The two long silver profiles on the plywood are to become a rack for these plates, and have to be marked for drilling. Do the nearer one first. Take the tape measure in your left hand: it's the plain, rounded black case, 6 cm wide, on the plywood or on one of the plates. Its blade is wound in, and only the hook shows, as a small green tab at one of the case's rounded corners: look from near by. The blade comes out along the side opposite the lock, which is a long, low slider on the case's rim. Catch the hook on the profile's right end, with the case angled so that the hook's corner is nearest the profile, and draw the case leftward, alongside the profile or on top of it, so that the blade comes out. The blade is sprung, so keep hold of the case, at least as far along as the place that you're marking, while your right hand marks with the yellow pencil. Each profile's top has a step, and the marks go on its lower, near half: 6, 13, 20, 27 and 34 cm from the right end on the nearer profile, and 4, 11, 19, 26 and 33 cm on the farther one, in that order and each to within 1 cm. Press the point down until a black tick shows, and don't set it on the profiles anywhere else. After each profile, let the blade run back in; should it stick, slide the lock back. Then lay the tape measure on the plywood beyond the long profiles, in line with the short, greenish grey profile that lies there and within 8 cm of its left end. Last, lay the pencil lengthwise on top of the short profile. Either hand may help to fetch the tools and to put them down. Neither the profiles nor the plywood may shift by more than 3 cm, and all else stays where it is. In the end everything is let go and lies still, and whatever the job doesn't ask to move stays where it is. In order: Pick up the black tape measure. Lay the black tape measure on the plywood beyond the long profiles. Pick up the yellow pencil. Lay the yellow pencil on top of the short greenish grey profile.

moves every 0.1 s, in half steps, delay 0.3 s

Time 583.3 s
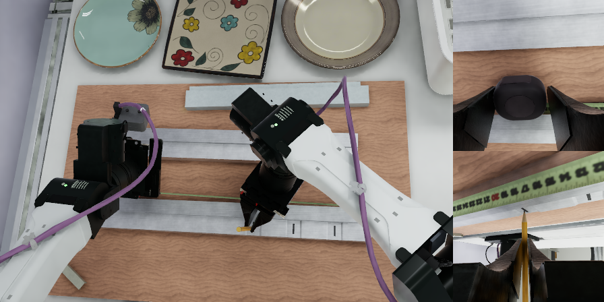C572 R477695273473591469582504443005 L424701299499587549599509486058

R502470502
R496454501504498501496
R492440501506498503496
R474436500511498508496
R456440496514498512496
R440456495518498515496
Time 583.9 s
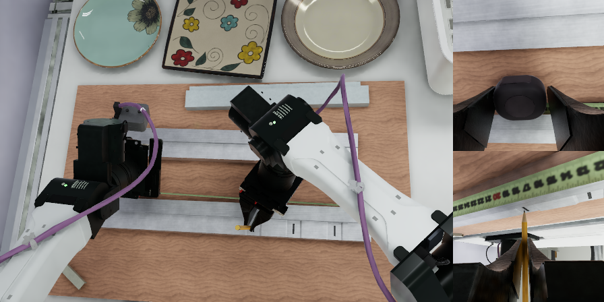C572 R477694273474591469582504443005 L424701299499587549599509486058

R426466493519498519496
R423476501521500521496
R428484510523502522496
R445494514519504519496
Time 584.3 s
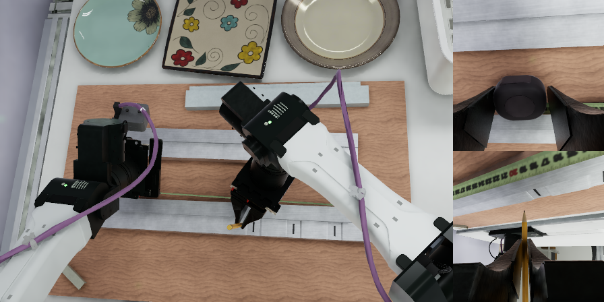C572 R473690273471592472582508444005 L424701299499587549599509486058

R464506513514504514496
R480498511511504510496
R484484512509502509496
R487474508509502507496
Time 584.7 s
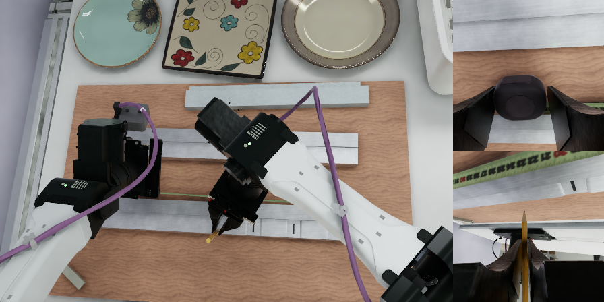C572 R464692272466591477582518446005 L424701299499587549599509486058

R489474506507502507496
R489474504507502507496
R489474504507500507496
R492474503507500505496
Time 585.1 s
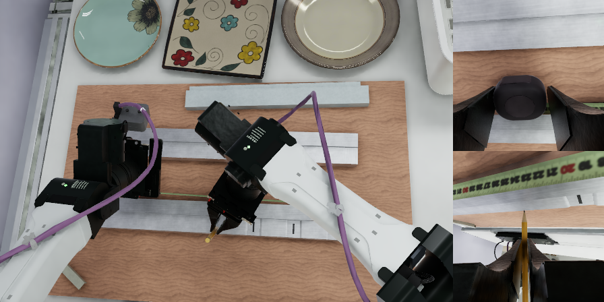C572 R463694273464591479582519445005 L424701299499587549599509486058

R496476501505500505496
R498476502
R498478502
R498478500
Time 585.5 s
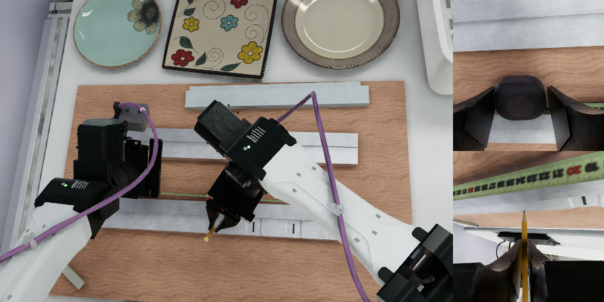C572 R462694273463591480581521445005 L424701299499587549599509486058

R500486498
R502496498
R502504498
R502506498
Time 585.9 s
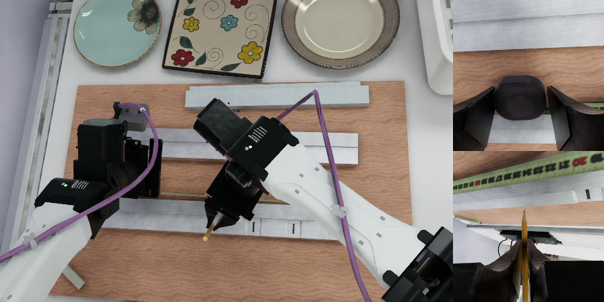C572 R461691274461590482580523445005 L424701299499587549599509486058

R500506500
R500506500
R500506500
R500504500
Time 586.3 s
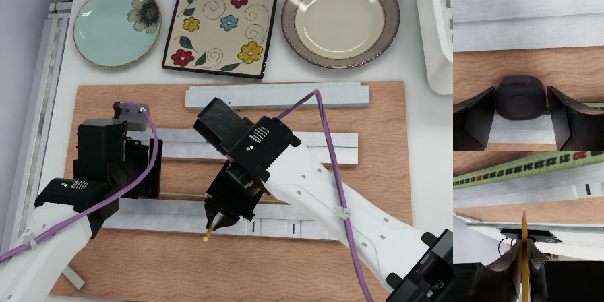C572 R462690274461590482580524445005 L424701299499587549599509486058

R500506500
R500504500
R500504500
R500510500
R500516500
R500520500
R500526500
R500528500
R498528500
R498526500
R498528500
R500522502
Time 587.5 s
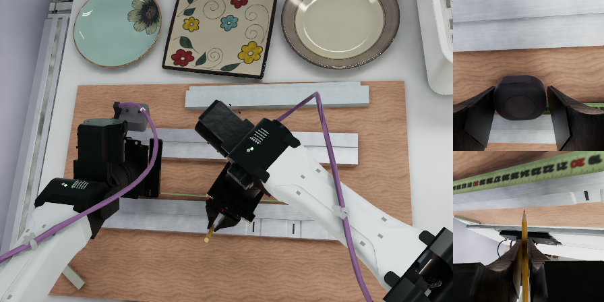C572 R462693274461590482580523445005 L424701299499587549599509486058

R500518502
R498512502
R498512500
R500512500
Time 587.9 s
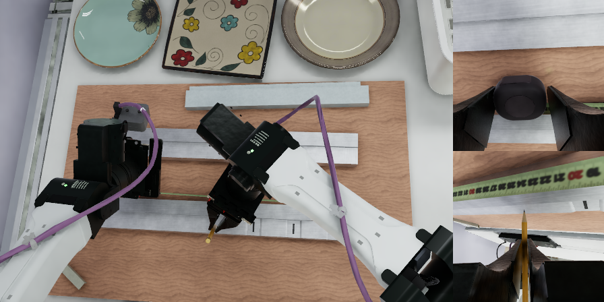C572 R462695274461590482580524445005 L424701299499587549599509486058

R500512500
R500512500
R500512498
R502512498
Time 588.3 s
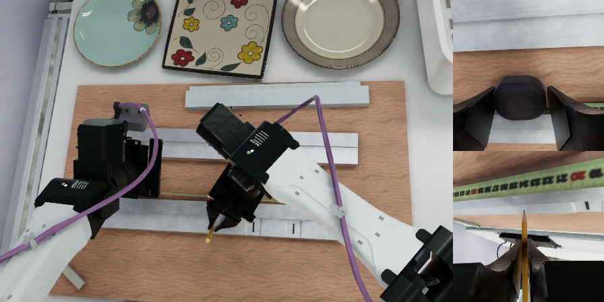C572 R461695274461590482580524445005 L424701299499587549599509486058

R502512498
R502510500
R500506500
R500506500
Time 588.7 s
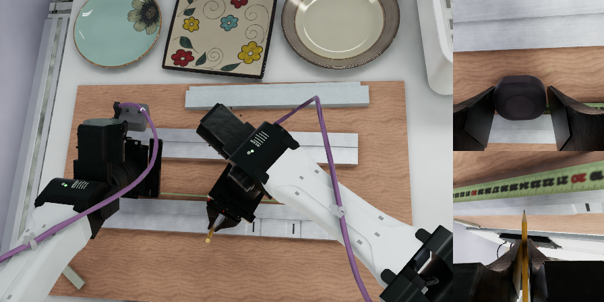C572 R461695274461590482580524445005 L424701299499587549599509486058

R500504498
R500504500
R500504500
R500504500
R500504500
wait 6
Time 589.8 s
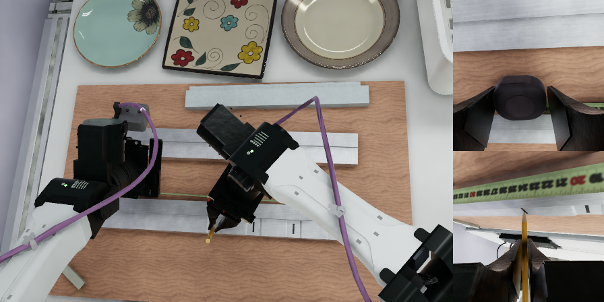C572 R461696274461590482580524445005 L424701299499587549599509486058

hold
R502486498
R502468498
R498452500
R494438499504500501496
R474434500509500507496
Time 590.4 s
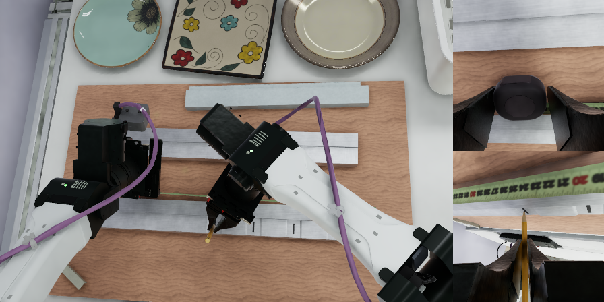C572 R461696274461590481580524445005 L424701299499587549599509486058

R456436496512502514496
R436448497515502518496
R423460499517502523496
R422468509521504525496
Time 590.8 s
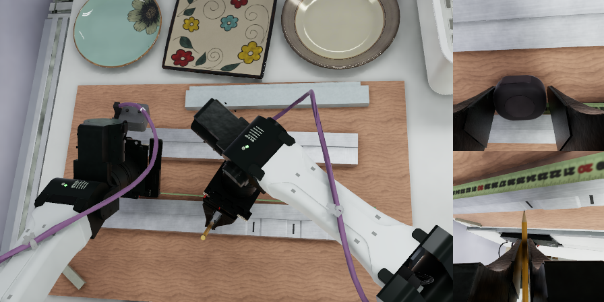C572 R460692275462591483581523446005 L424701299499587549599509486058

R427476515521504525496
R444486520517506521496
R461498516512504518496
R478498515508504513496
